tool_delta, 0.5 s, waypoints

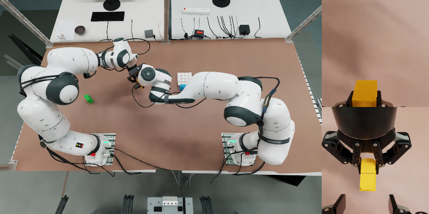R -154 868 465, -24 91 34, 82 0 57, 64. L -193 938 517, 20 94 -29, 82 0 57, 32. Camera 1054, -2 95 31, 100 2 0

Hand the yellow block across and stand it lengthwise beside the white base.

R502499544500500500499 L500503499500500500468
